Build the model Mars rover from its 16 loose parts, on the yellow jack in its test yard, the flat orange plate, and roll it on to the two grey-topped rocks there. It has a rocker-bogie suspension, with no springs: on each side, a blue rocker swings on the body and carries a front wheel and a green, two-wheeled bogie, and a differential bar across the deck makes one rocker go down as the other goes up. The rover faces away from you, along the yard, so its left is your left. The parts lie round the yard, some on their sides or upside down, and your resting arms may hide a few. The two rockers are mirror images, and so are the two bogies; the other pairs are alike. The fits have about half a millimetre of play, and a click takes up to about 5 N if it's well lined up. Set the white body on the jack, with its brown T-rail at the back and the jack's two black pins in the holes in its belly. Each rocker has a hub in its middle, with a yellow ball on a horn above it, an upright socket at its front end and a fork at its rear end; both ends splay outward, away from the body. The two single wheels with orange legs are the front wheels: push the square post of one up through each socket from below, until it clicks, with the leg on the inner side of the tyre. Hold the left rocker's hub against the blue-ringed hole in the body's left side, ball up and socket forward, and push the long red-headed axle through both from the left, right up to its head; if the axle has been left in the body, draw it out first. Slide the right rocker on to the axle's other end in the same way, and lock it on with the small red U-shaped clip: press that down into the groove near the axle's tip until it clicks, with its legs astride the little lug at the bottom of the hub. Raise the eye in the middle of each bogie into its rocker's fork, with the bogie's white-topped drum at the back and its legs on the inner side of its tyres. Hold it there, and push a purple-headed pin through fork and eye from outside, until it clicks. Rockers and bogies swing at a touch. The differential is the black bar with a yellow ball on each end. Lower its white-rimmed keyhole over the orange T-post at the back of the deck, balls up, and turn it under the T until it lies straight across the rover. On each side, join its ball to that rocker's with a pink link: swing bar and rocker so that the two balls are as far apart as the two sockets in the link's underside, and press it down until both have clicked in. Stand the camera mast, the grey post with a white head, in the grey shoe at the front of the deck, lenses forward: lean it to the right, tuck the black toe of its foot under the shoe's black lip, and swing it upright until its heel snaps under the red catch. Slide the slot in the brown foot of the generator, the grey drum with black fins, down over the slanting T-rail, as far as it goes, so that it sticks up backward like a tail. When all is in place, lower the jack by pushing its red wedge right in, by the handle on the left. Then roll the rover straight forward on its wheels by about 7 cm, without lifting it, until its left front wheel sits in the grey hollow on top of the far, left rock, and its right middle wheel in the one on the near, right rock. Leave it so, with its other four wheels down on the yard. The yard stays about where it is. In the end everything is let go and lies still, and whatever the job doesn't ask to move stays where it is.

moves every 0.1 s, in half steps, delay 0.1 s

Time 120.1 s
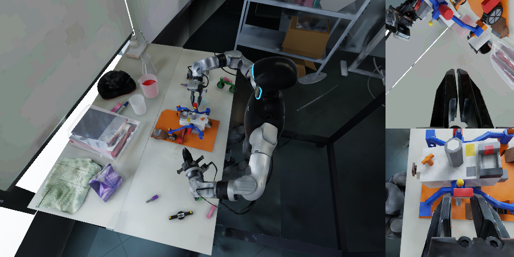C558 R500691403492568427404515525019e548656450 L489688345469507595434570473000e544659295

R503512497
R504512499
R504514499
R504514499
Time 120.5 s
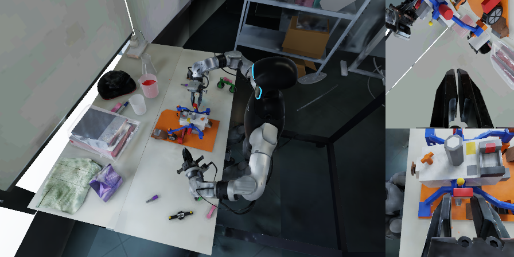C558 R500692403492568427404515525019e548657450 L489688345469507595434570473000e544659295

R504512499
R504514499
R504518499
R504520499
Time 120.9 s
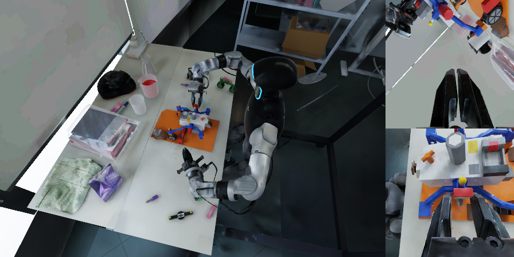C558 R501693403493567426404516524019e549658450 L489688345469507595434570473000e544659295

R504520499
R504520501
R504518501
R504516499
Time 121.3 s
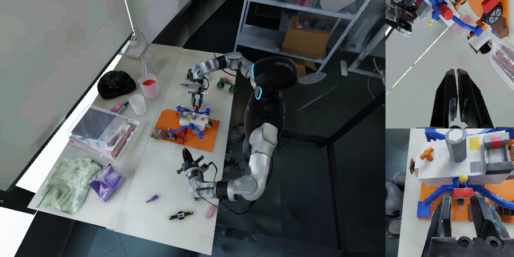C558 R501695403493567426404516524019e549658450 L489688345469507595434570473000e544659295

R504514499
R504512499
R504512499
R504512499
R504512501
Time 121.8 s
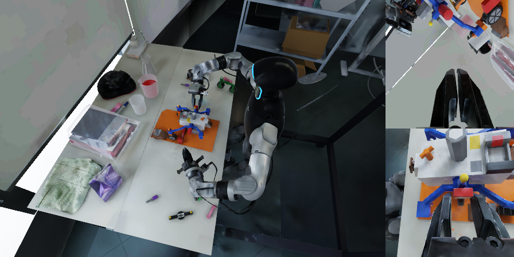C558 R501695403493567426404516524019e549659450 L489688345469507595434570473000e544659295

R502510499
R502506499
hold
hold
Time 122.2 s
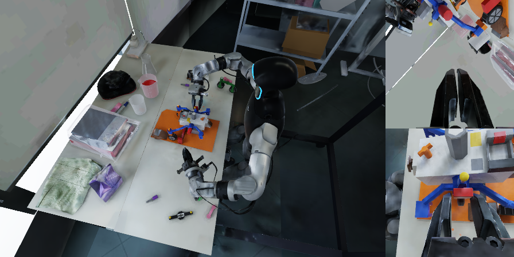C558 R501696403493567427404516524019e549659450 L489688345469507595434570473000e544659295

hold
R500498500 L478482490523486487531
R498496501 L456464477544470473531
R498496501500500500514 L441454469562460462521
R498496501501500502513 L441456467566458460500
R503488526501502502510 L447468467566458460500
